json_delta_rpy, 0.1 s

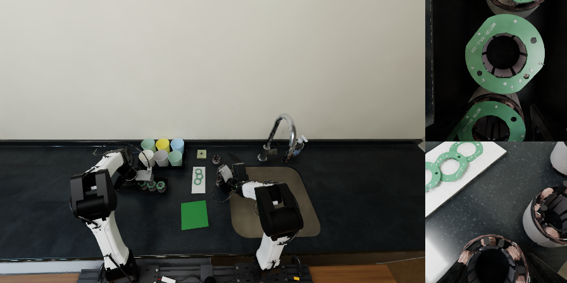R 396 -112 22, 48 51 -72, 71 -70 -2, 46. L 376 303 30, -3 -23 -97, -100 7 1, 54. Camera -42 -38 849, 66 -3 -75, -2 -100 2

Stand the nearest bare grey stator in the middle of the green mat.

{"right": {"grip": 0.26}, "left": {"position": {"x": 1.8, "y": 0.3, "z": 7.8}, "rotation": {"roll": 0.3, "pitch": -1.5, "yaw": -0.1}, "grip": 0.63}}
